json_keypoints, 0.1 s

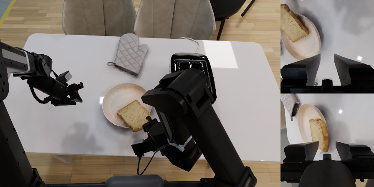R 238 -56 81, 62 34 -71, -63 -33 -70, 45. L 339 221 143, 2 -43 -90, -9 90 -43, 30. Camera -7 4 791, 50 -4 -86, -5 -100 2
{"right": {"points": [163.6, -96.4, 166.1, 258.1, -45.4, 103.5, 217.4, -66.8, 58.0]}, "left": {"points": [336.3, 271.9, 251.9, 337.1, 243.1, 132.8, 341.3, 198.5, 153.9]}}

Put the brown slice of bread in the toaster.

{"right": {"points": [159.3, -99.0, 161.8, 252.5, -47.3, 98.1, 212.2, -69.9, 53.3]}, "left": {"points": [336.3, 272.0, 251.9, 336.9, 243.5, 132.7, 341.3, 198.4, 154.0]}}
